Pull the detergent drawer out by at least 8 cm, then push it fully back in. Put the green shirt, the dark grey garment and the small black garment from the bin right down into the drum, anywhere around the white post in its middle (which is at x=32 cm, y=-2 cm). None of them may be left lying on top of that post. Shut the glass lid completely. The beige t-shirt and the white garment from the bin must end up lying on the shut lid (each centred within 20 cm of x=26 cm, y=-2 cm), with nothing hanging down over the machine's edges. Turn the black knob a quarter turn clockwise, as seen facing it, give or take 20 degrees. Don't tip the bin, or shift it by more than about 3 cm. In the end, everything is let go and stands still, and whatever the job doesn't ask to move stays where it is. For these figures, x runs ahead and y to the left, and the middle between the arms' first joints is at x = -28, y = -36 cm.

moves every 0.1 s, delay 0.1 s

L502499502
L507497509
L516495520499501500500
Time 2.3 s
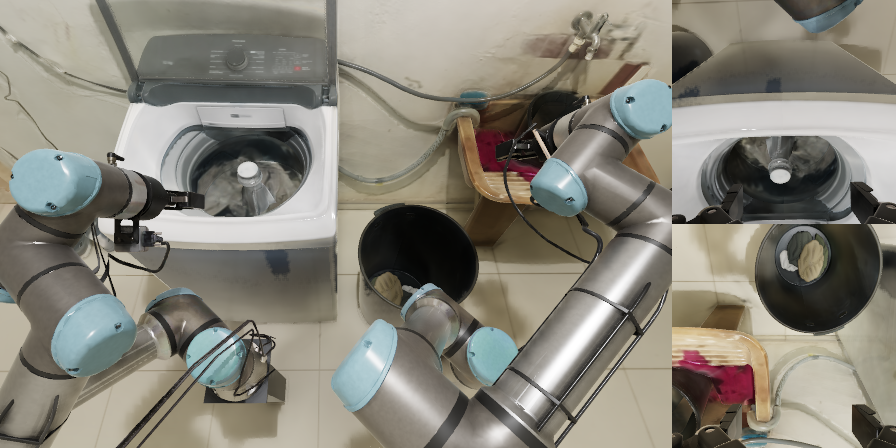C560 R599650376499588548400500499088 L420651346500588548400500501087

L525493534
L533492551499502499500
L539494569499503499500
L540499588499503498500
L538507606499504498500
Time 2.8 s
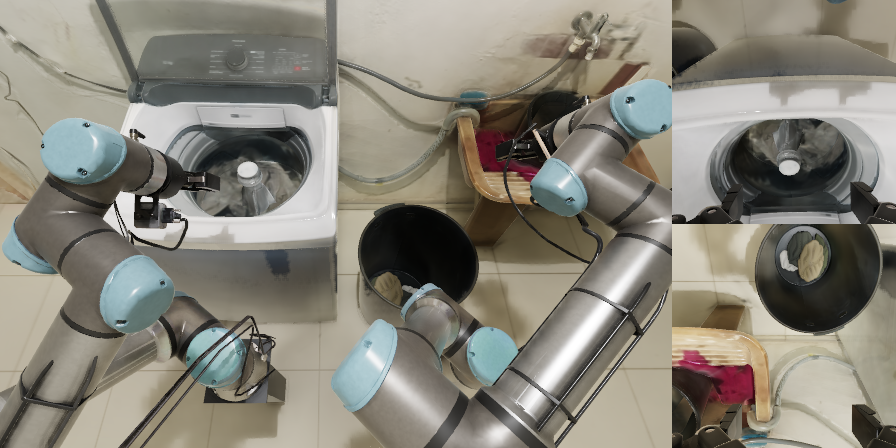C560 R599650376499588548400500499088 L428649357502588547400500503087

L530518622500504498500
L520518599500504498500
L509528608501504499500
L497539616502504499500
L483554629504505499500
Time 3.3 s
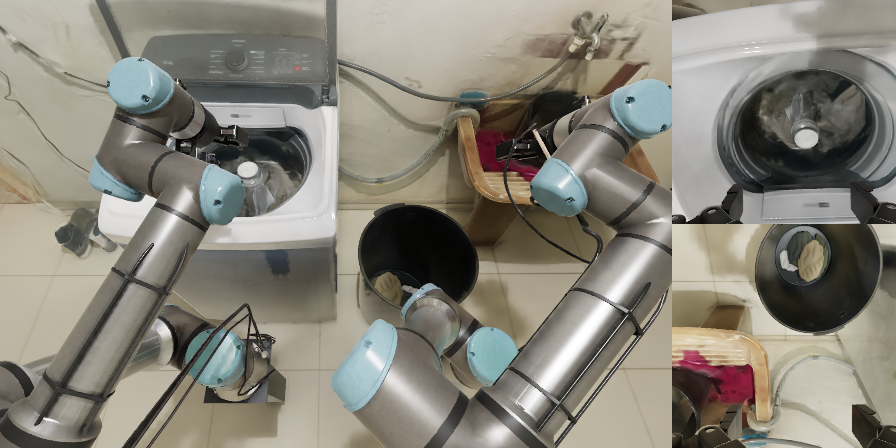C560 R599650376499588548400500499088 L436653389505588547400502507087

L482546604503504499500
L469558606504504499500
L456568605505504499500
L462556582504503500500
L451566583505503500500
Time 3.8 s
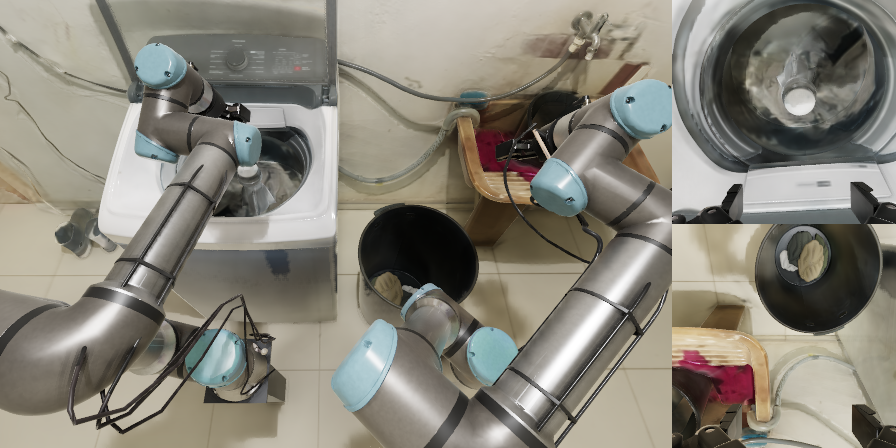C560 R599650376499588548400500499088 L429669422508587549401503511087

L442573579505504500500
L432582577506504501500
L444566558505503501500
L443566550505503501500
L446561540504502501500
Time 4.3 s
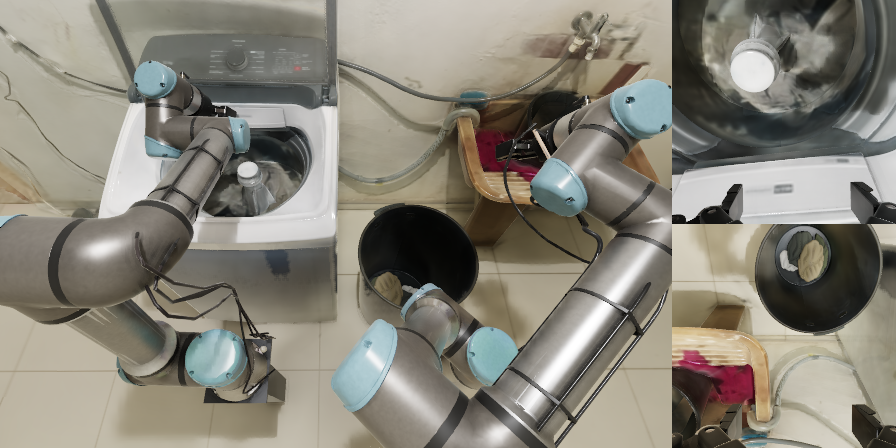C560 R599650376499588548400500499088 L412690445510584553401502515087

L451556533504502501500
L460545525503502501500
L473531516
L483518509
L491510505
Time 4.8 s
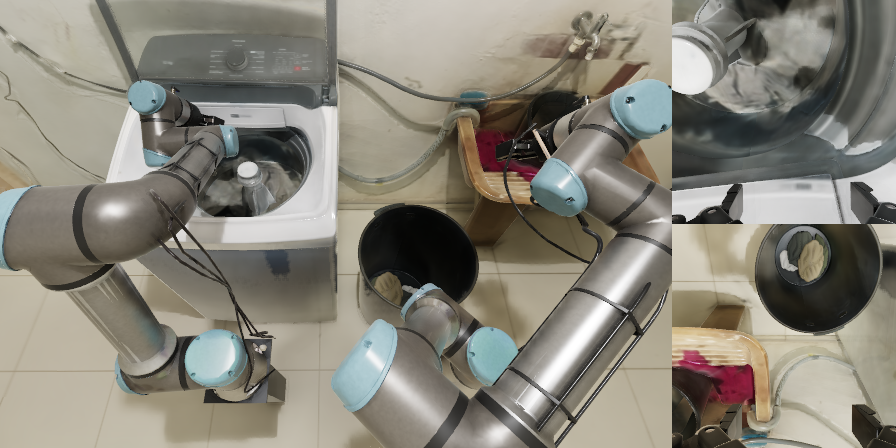C560 R599650376499588548400500499088 L399705454510582556401500517087

L495505503
L498502502
hold
hold
hold
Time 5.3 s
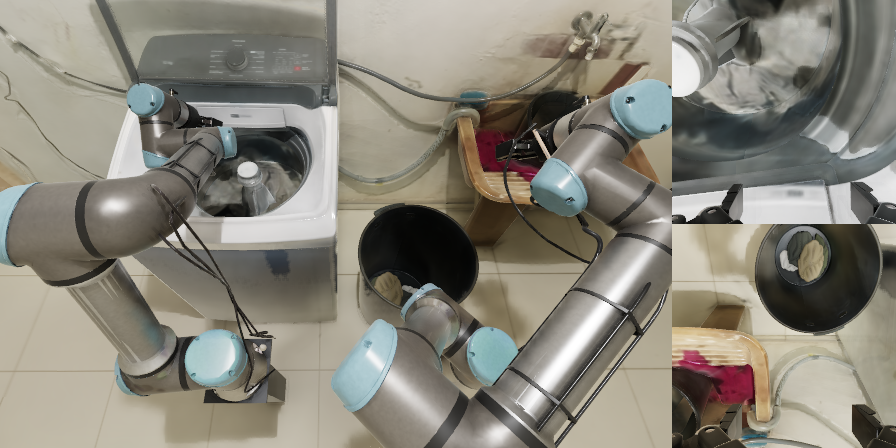C560 R599650376499588548400500499088 L397706455510582556402500517087

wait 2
L500504503500500500482
L500508507500500500482
L500512510500500500482
L501515512
L501515512500500500493
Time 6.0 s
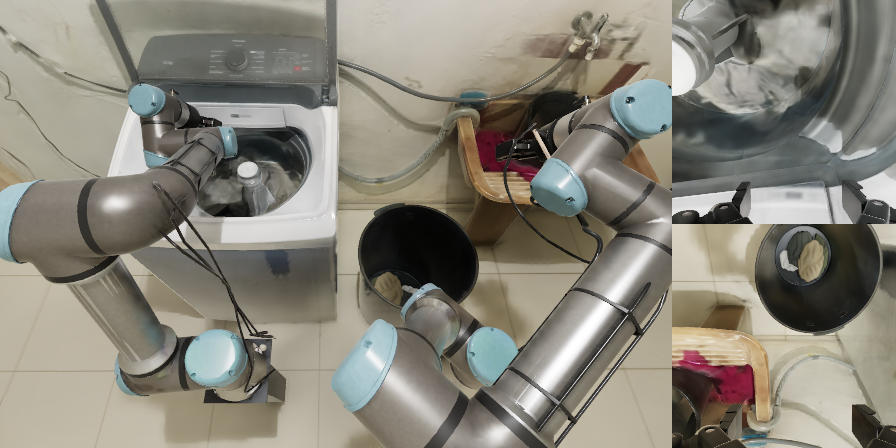C560 R599650376499588548400500499088 L397708456510582556402500517073

L502515511
L502511510
L502509509
L504505506
L506503504
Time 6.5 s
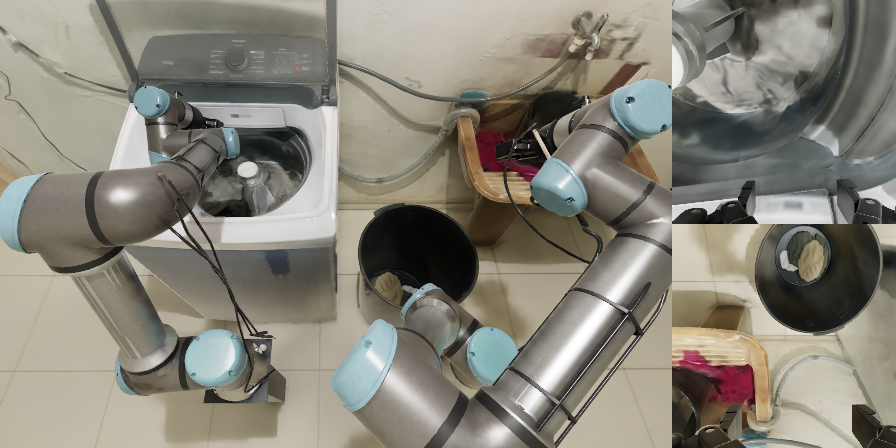C560 R599650376499588548400500499088 L397712460510582557402500518069

L508502502
L509501501
L508501500
L508500500
L500500500
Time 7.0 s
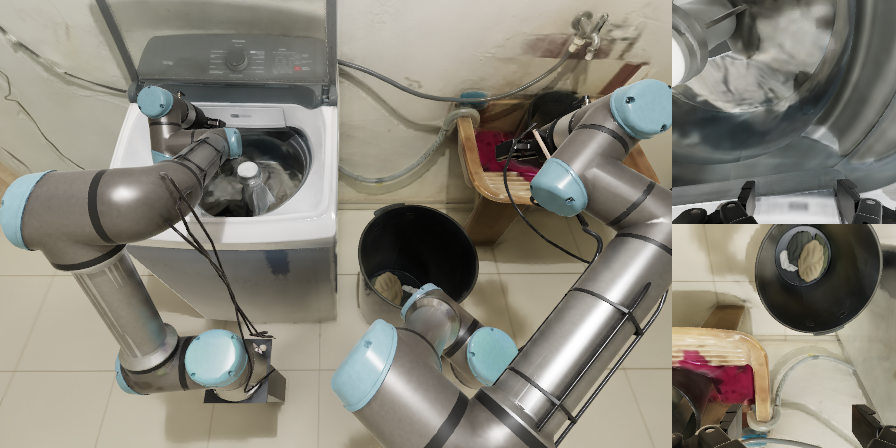C560 R599650376499588548400500499088 L399712460510582557402500517069

L500500500
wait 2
L502500500
L503500500
L503501499
L503501499
L502500496
L502500493
L502500487
L502500481
L502500478
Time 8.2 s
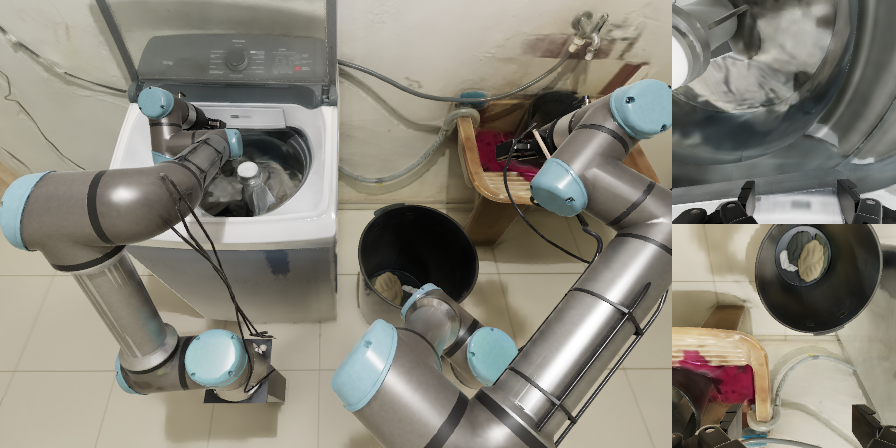C560 R599650376499588548400500499088 L399712459510582557401500517070

L502500482
L502500481
L502500480
L502500478
L502500477
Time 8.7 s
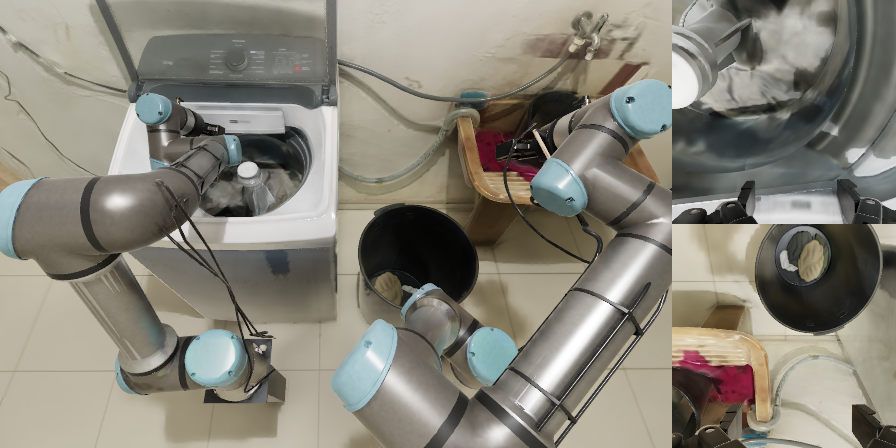C560 R599650376499588548400500499088 L399712454509582557401500517070

L502500479
L502500481
L502500482
L502500483
L502500484
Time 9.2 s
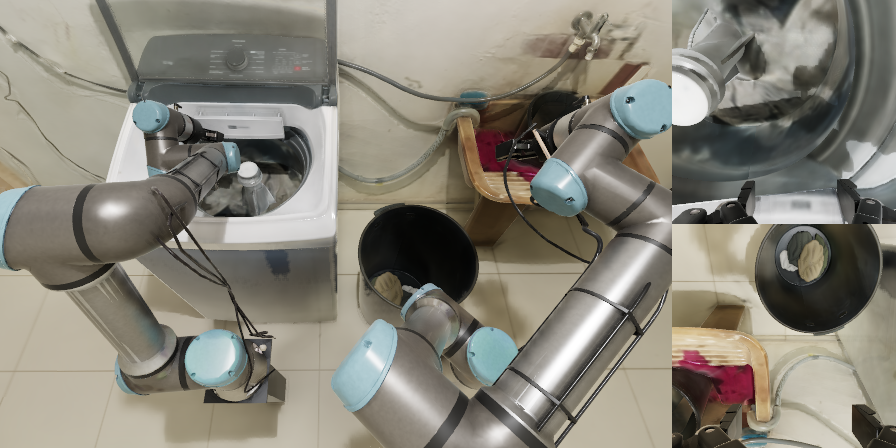C560 R599650376499588548400500499088 L399712448509582557401500517070

L502500485
L502500486
L502500487
L502500488
L502500490
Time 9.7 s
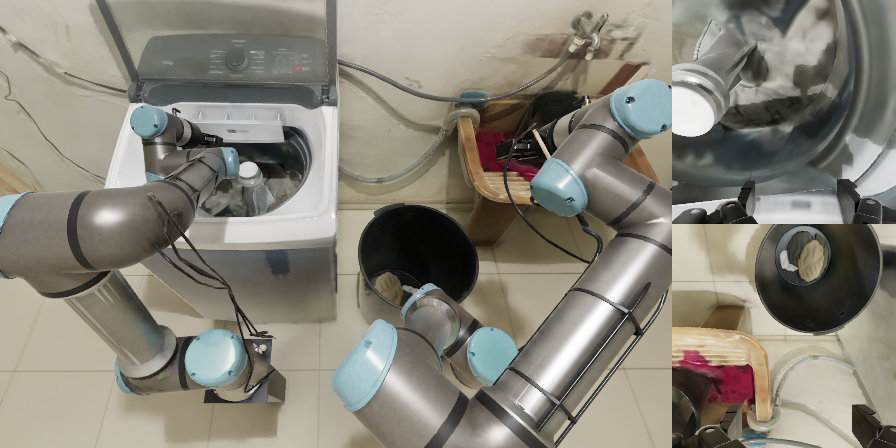C560 R599650376499588548400500499088 L399712444509582557401500517070

L502500491
L502500492
L502500492
L502500493
L502500493
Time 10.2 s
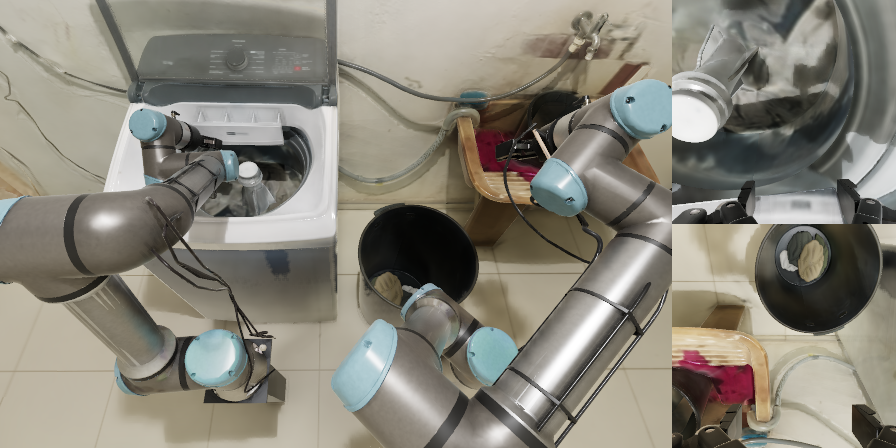C560 R599650376499588548400500499088 L399712441509582557401500517070

L502500494
L502500494
L502500494
L502500494
L502500494
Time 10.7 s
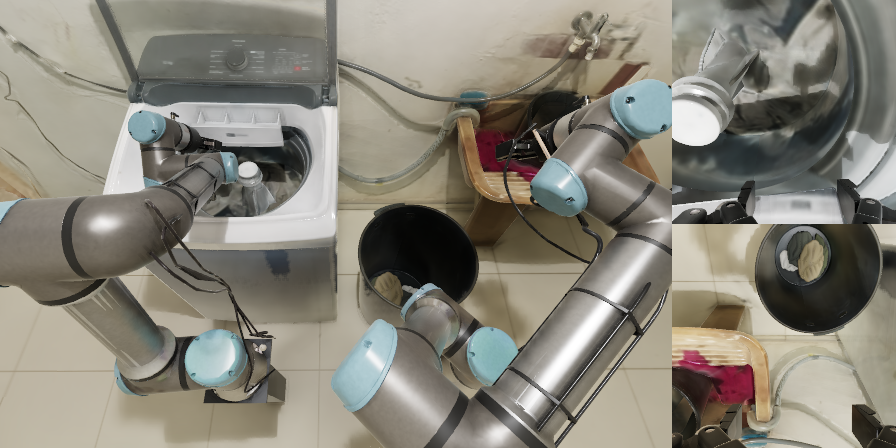C560 R599650376499588548400500499088 L399712440510582557401500517070

L502500494
L502500494
L502500495
L502500495
L502500495
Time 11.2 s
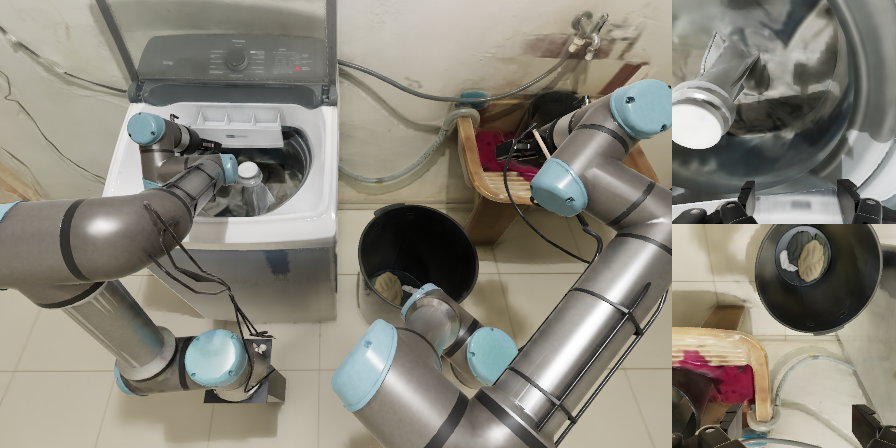C560 R599650376499588548400500499088 L399712439510582557401500517070

L502500495
L502500496
L502500497
L502500498
L502500498
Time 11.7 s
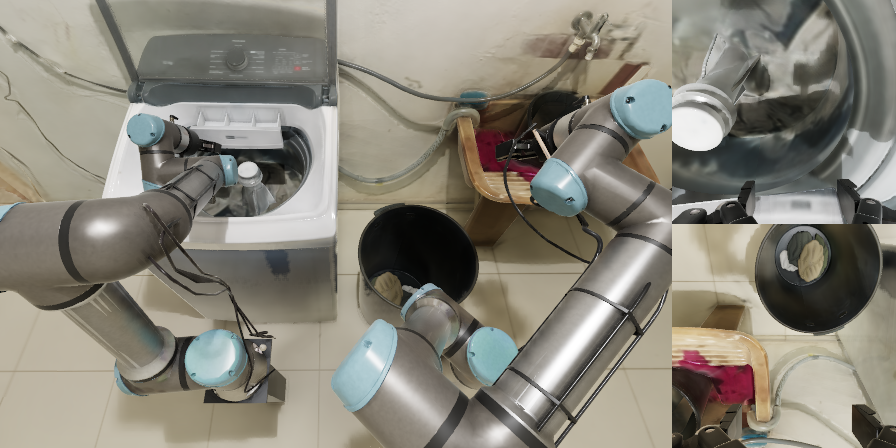C560 R599650376499588548400500499088 L399712438510582557401500517070

L502500499
L502500499
L502500499
L502500499
L503500505
L503500511
L503500512
L503500516
L503500519
L503500521
L503500523
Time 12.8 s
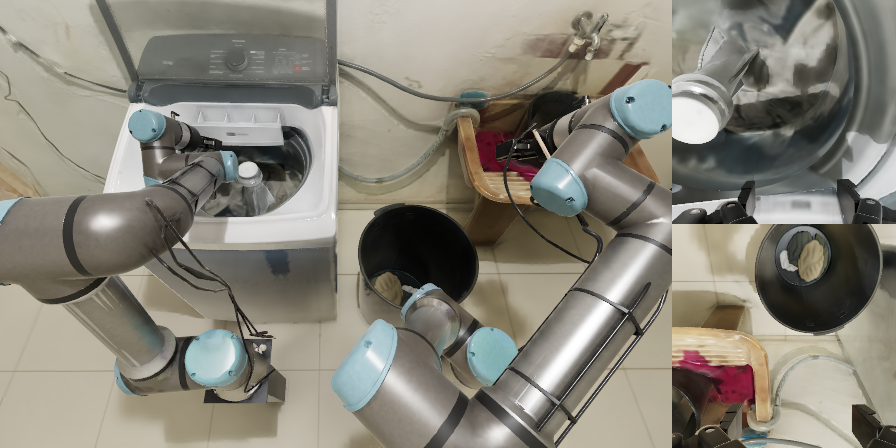C560 R599650376499588548400500499088 L399712442510582557401500517070

L503500519
L503500519
L503500520
L503500522
L503500523
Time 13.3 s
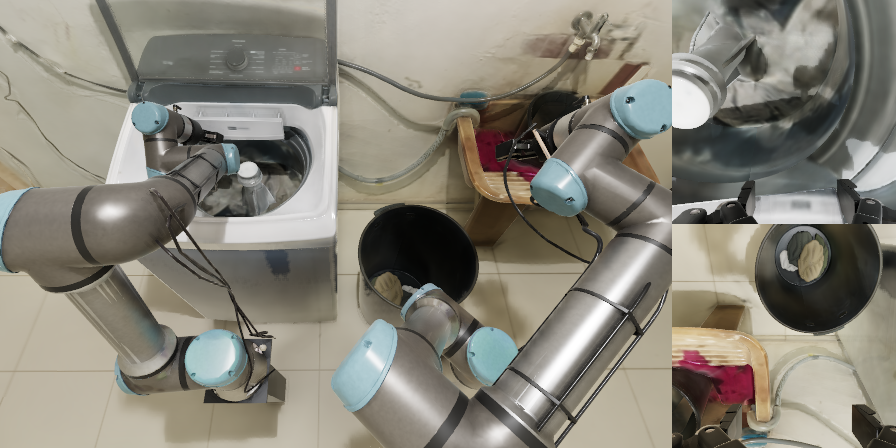C560 R599650376499588548400500499088 L399712448510582557401500517070

L503500519
L503500519
L503500520
L503500520
L503500519
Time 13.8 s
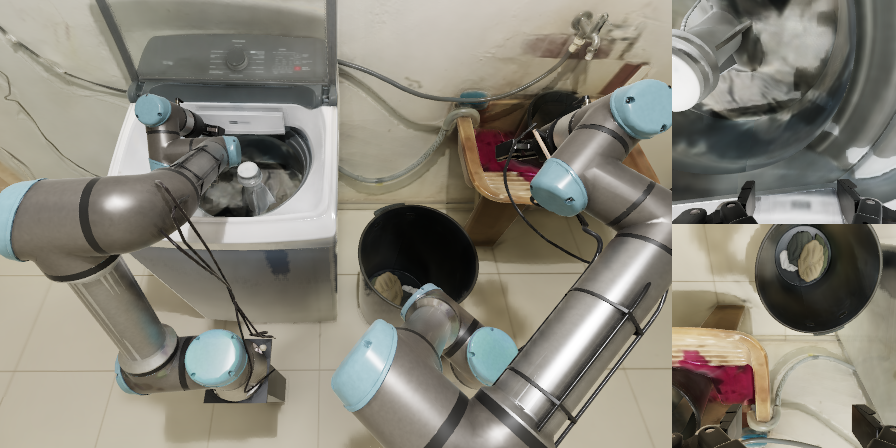C560 R599650376499588548400500499088 L399712454510582557401500517070

L503500517
L503500515
L503500514
L503500511
L503500509
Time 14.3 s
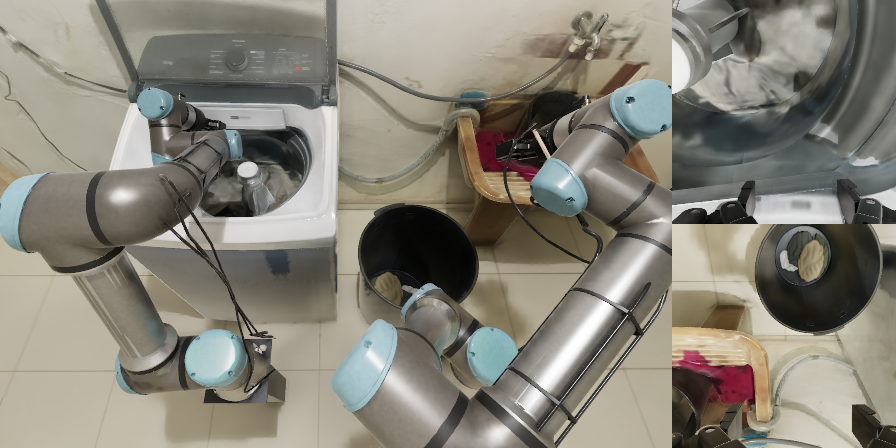C560 R599650376499588548400500499088 L399712459510582557401500517070

L501500506
L499500503
L497499501
L494498499
L493486491
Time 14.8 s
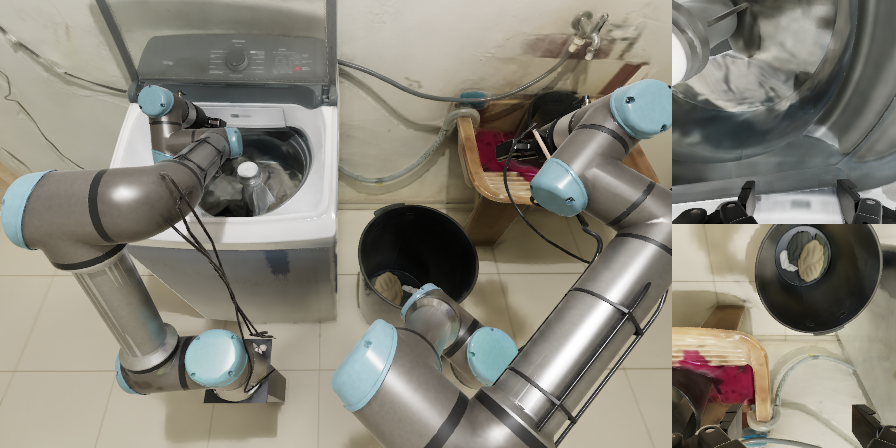C560 R599650376499588548400500499088 L399712461510582556402500517069

L493474483
L490454470
L490439460
L483431451501499500500
L476427447502498500500
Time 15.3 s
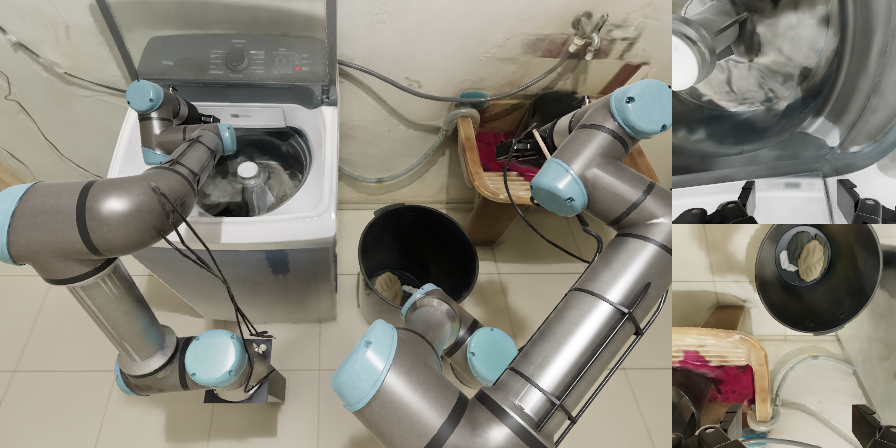C560 R599650376499588548400500499088 L397703455510582557402500517069

L479444457
L473445456503498499500
L468445455504498499500
L462440450505498499500
L458436446506498499500
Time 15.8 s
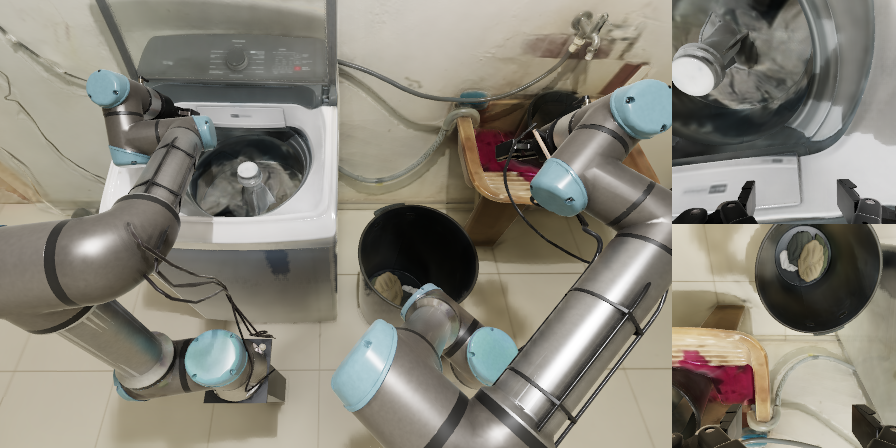C560 R599650376499588548400500499088 L389684441509580559401500516069

L467450457504498499500
L466449456504498499500
L465447455504498499500
L461440451505498499500
L457435447506498500500
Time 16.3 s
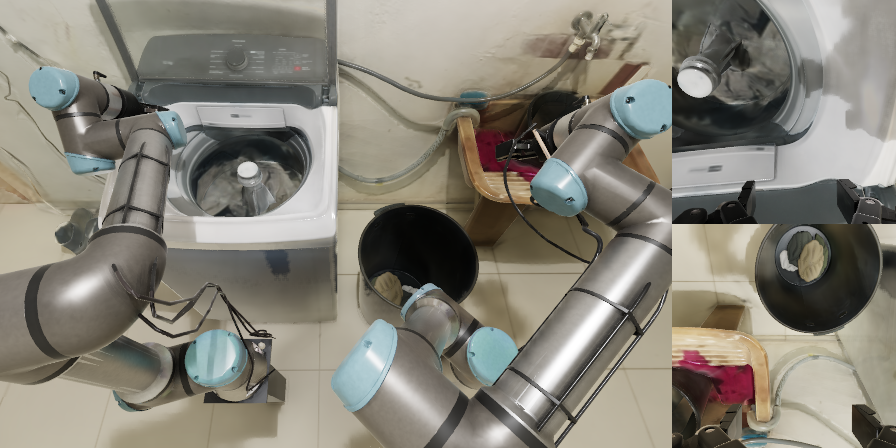C560 R599650376499588548400500499088 L378668427509577563401500513069

L467449458505499500500
L466448456505498500500
L465446455505498500500
L460440450505498499500
L468452460504498499500
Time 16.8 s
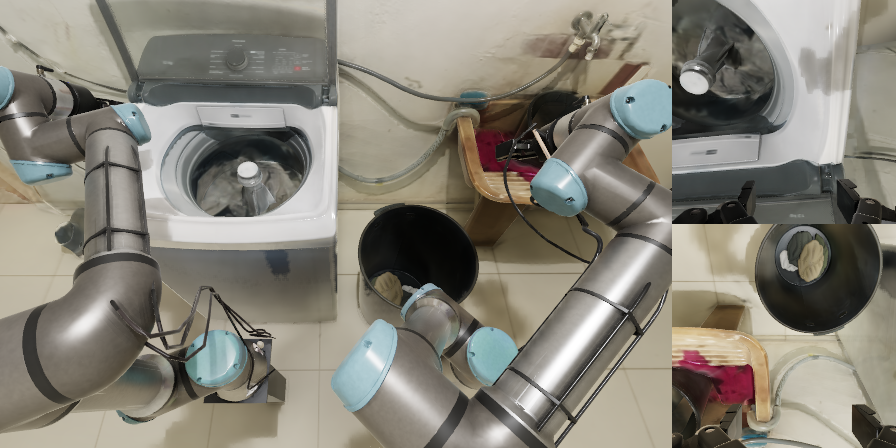C560 R599650376499588548400500499088 L367651413508574567401500512069

L467449458504498499500
L477463469503499500500
L484474478
L491484487
L496491493
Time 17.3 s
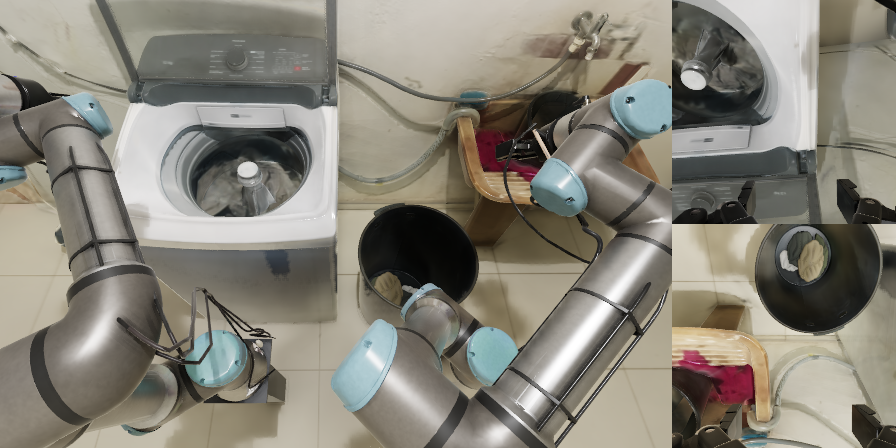C560 R599650376499588548400500499088 L358638403507571570401500510069

L498495496
L500498498
hold
hold
hold
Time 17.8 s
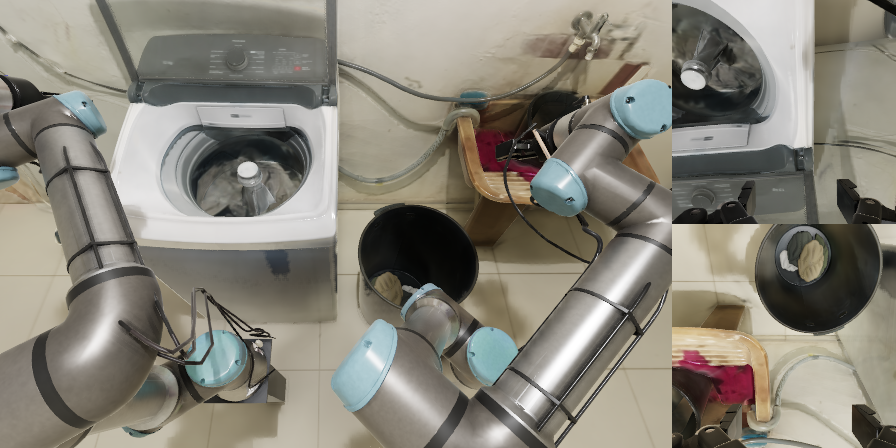C560 R599650376499588548400500499088 L357636401507571570401500510069

L501502501
L501502501
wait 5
R501504502
R504514509498502502500
R508531520495504504500
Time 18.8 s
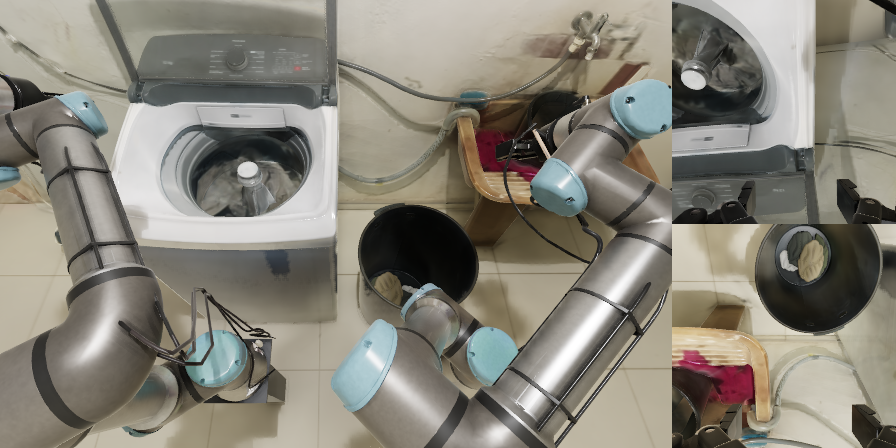C560 R599650376499588548400500499088 L358637401507571570401500510069

R511553533491507507500
R511577545488510509500
R506602554484512510500
R497627559481515510500
R494605546484512507500
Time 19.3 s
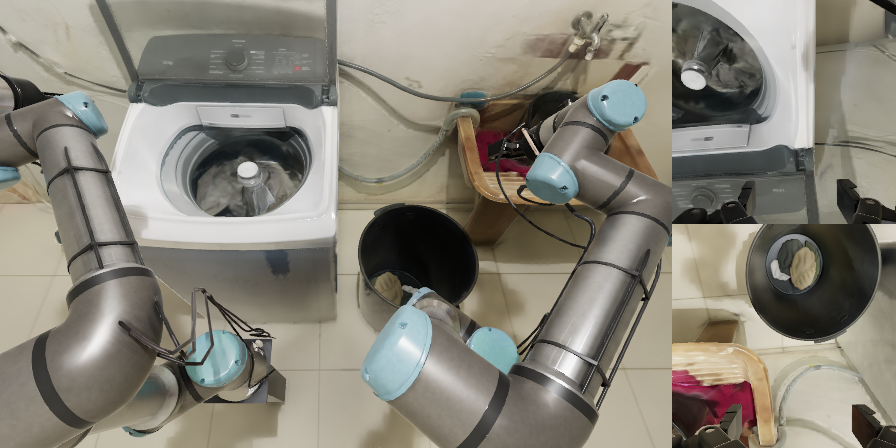C560 R602668387496592540400493507088 L358637401507571570401500510069

R483621543483513506500
R470636537481514504500
R473611527485512503500
R460629520483513501500
R468596512488510500500
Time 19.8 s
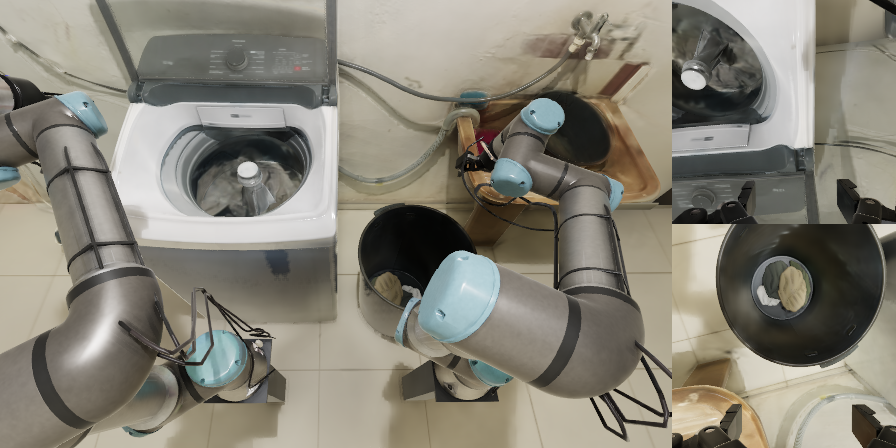C560 R597704400495597523403489522088 L358637401507571570401500510069

R457616504486512498500
R447631492484514496500
R456608490487511496500
R449619477486512494500
R446621465487512492500
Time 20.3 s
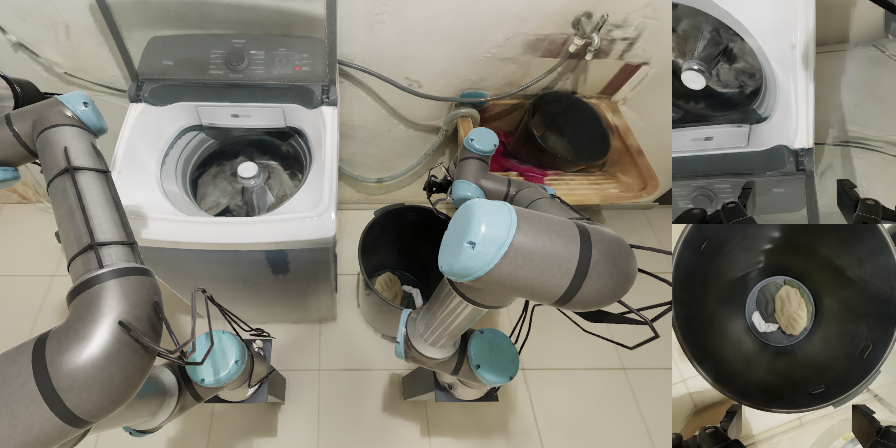C560 R584739401499600509407496536088 L358637401507571570401500510069

R457595469490510493500
R456596459490510491500
R459590453491510490500
R462586449492509490500
R468574450493508491500
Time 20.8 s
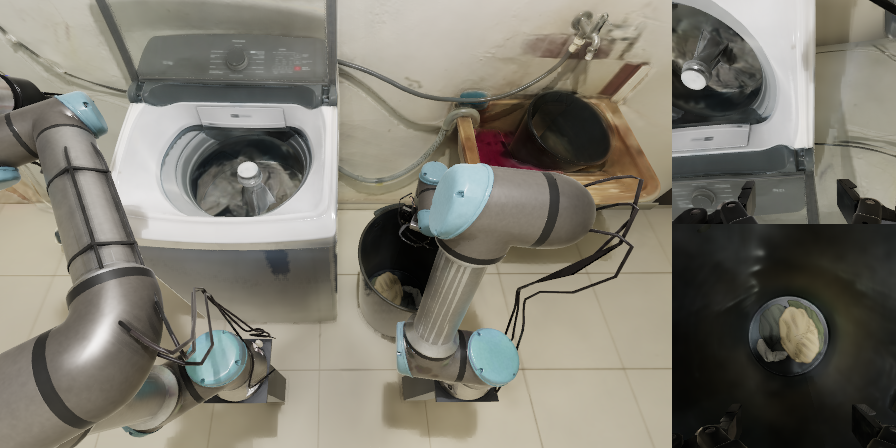C560 R570770391507600497411508546088 L358637401507571570401500510069

R476556459495506492500
R485536472497504495500
R492521483498502497500
R496511491
R498505495
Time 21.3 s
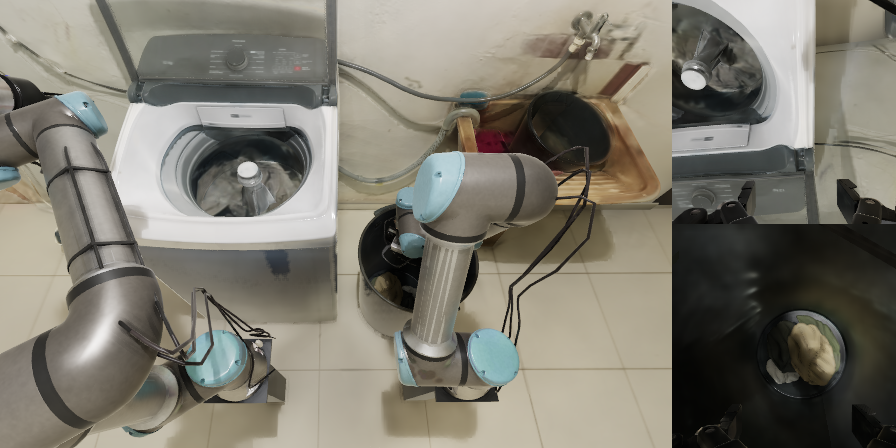C560 R563786380514599491415517550088 L358637401507571570401500510069

R499503498
R500501499
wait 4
R500503502
R500511507
R499525514499500502500
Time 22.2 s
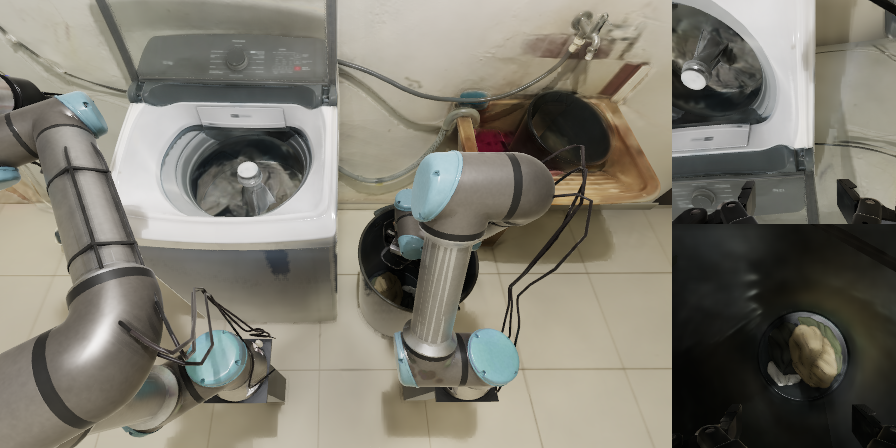C560 R563787379515598491415517550088 L358637401507571570401500510069

R499541523499501503500
R499560529498501504500
R499580533498501506500
R499599533498500507500
R499616529497500507500
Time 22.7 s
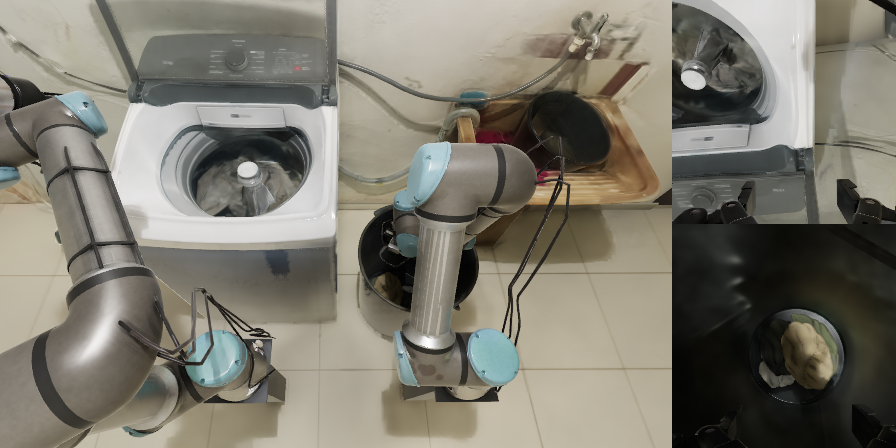C560 R563801386512599489415516550088 L358637401507571570401500510069

R498630521497500508500
R499603513498500506500
R498610504498501507500
R497617495498501507500
R496628485498501507500
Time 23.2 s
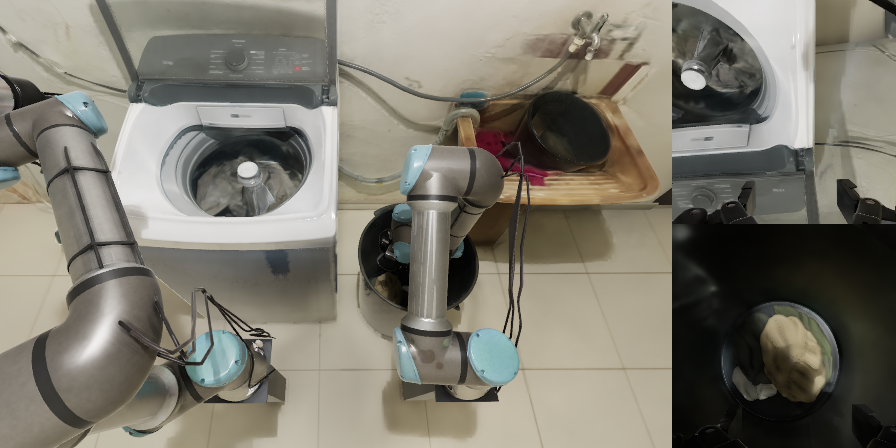C560 R562835392505599486414511550088 L358637401507571570401500510069

R496603485498501506500
R495604476498500506500
R494602469499500506500
R493602463499500506500
R492596460499501506500
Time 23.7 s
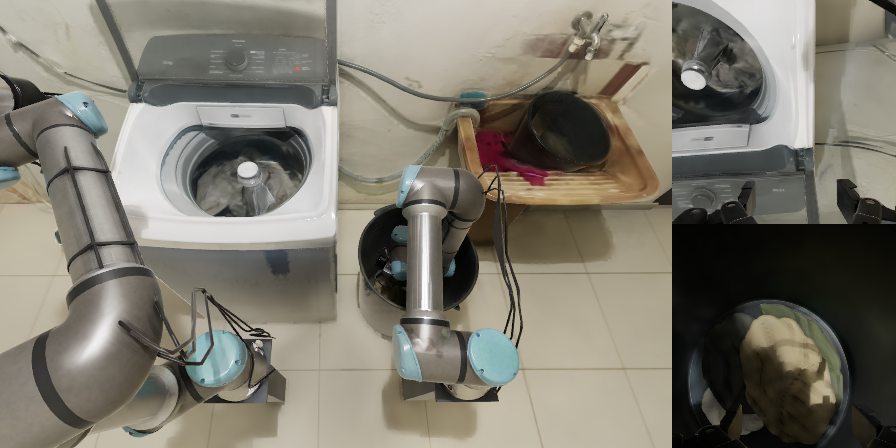C560 R561868386498599484414507550088 L358637401507571570401500510069

R492582462499501505500
R494561469499501504500
R496539479
R497523488
R498511494
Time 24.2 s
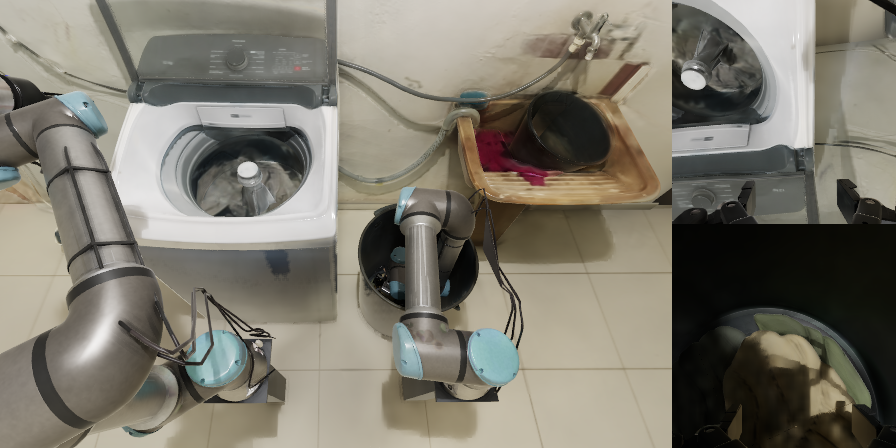C560 R559890376493598483414503551088 L358637401507571570401500510069

R499505498
R500502500
hold
hold
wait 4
R499501500500500500460
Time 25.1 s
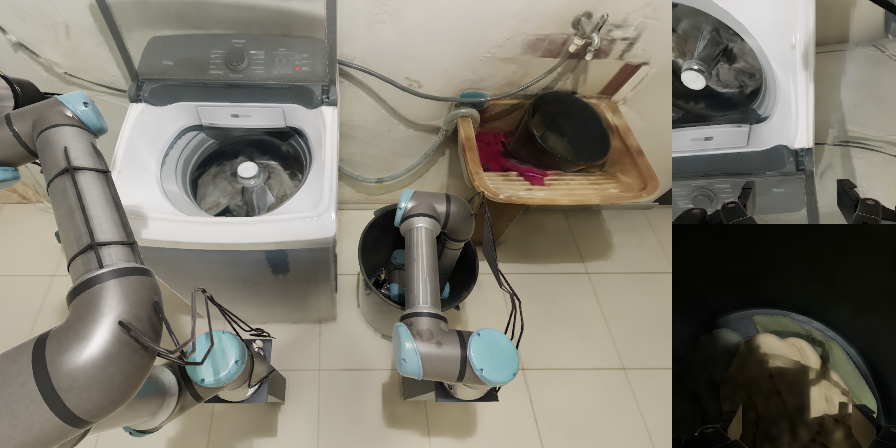C560 R559893375493598483414503551088 L358637401507571570401500510069

R499502500500500500460
R498503500500500500460
R498503500
R497503500500500500472
R497503499500500500487
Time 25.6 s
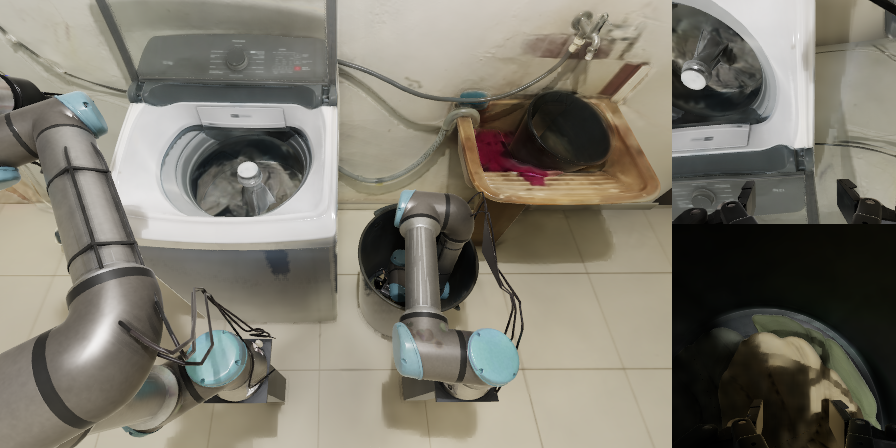C560 R559893375493598483414502551052 L358637401507571570401500510069

R498504499
R498504499
R499504499
R499504499
R499504499
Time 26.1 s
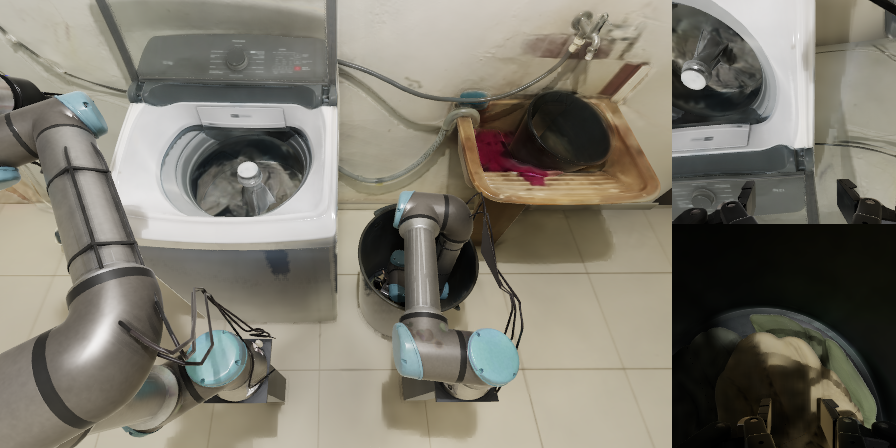C560 R559894375493598483414502551044 L358637401507571570401500510069

R499503499
R499503499
R499503499
R499503499
R499503499
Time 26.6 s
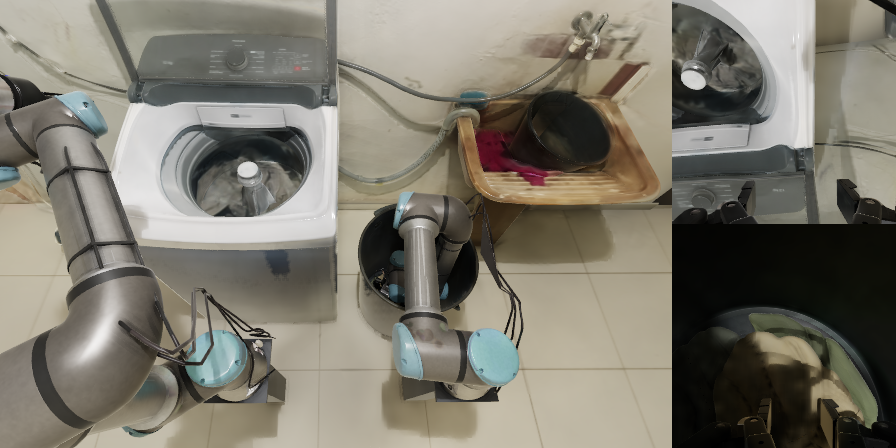C560 R559895375493598483414502551044 L358637401507571570401500510069

R499504499
R500503499
R500504499
R500504499
R500503499
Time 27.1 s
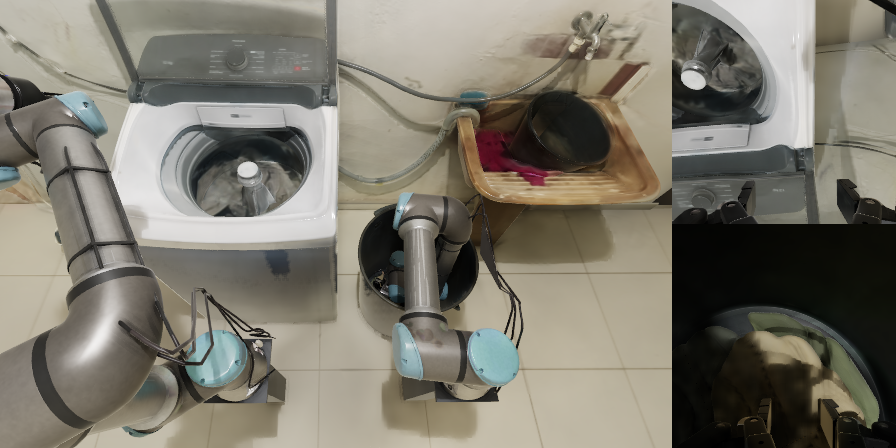C560 R558896375493598483414502551044 L358637401507571570401500510069

R500503499
R500503499
R500503499
R500503499
R500504499
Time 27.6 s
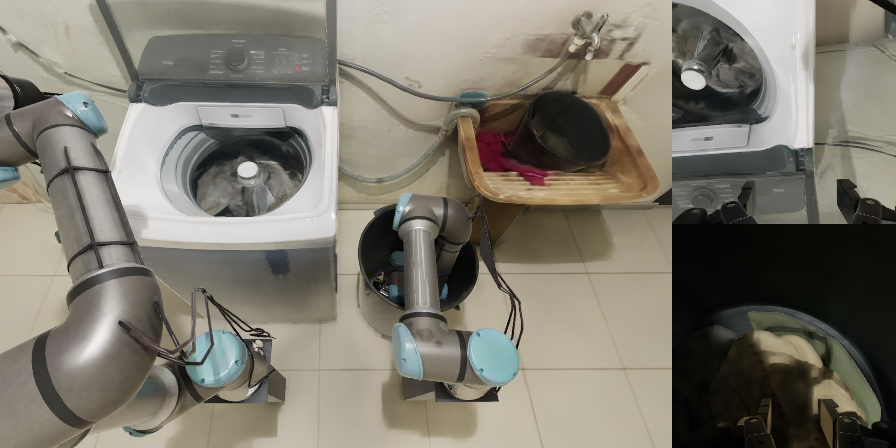C560 R558897375493598483414502551044 L358637401507571570401500510069

R500503499
R500503499
R500503499
R500503499
R500503499
